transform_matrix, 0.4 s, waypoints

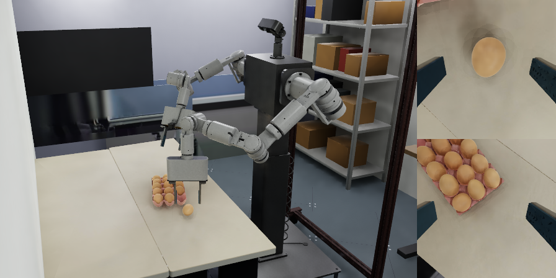R 488 -87 175, 36 31 -88, 64 -77 -1, 94. L 518 251 65, 4 8 -100, -94 34 -1, 88. Camera 954 1672 870, -33 -88 -34, -94 35 0
right matrix: 0.679 0.641 0.358 0.488 0.563 -0.767 0.306 -0.087 0.471 -0.006 -0.882 0.175; gripper: 0.094
left matrix: -0.336 -0.941 0.036 0.518 -0.938 0.338 0.081 0.251 -0.088 -0.006 -0.996 0.065; gripper: 0.088

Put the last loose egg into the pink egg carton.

right matrix: 0.680 0.644 0.352 0.486 0.566 -0.765 0.307 -0.088 0.467 -0.010 -0.884 0.172
left matrix: -0.361 -0.932 0.034 0.516 -0.928 0.363 0.080 0.250 -0.087 -0.003 -0.996 0.044; gripper: 0.077
